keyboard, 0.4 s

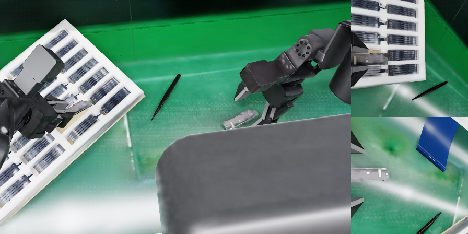R 153 841 331, -45 87 -22, -45 0 89, 62. L -219 794 311, 36 86 35, 69 0 -72, 19. Camera 881, 0 94 35, 100 0 0

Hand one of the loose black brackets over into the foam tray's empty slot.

R> f4 L> a2 f4 x19
